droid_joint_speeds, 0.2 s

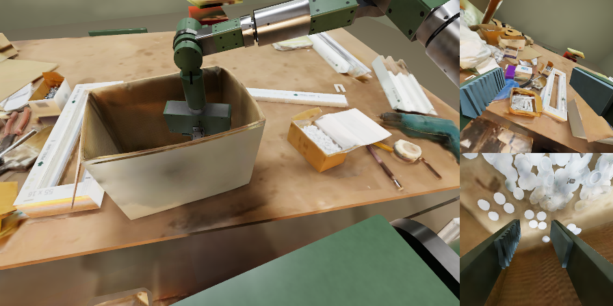R joints 16 87 -19 -78 101 77 -82, 568 -114 32, 15 -7 -99, 44 90 0, 40. L joints -20 35 -66 -138 -87 123 -87, 419 472 391, 93 -1 -36, 11 -94 31, 86. Torso joints 522. Base. Head -21 49. Camera 135 -21 493, 61 -25 -75, -36 -93 1

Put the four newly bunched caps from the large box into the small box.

[-0.05, 0.01, -0.03, 0.05, -0.03, -0.03, 0.10, 0.53, 0.00, 0.00, 0.00, 0.00, 0.00, 0.00, 0.00, 0.00, 0.000, 0.000, 0.000, 0.00, 0.00, 0.00]
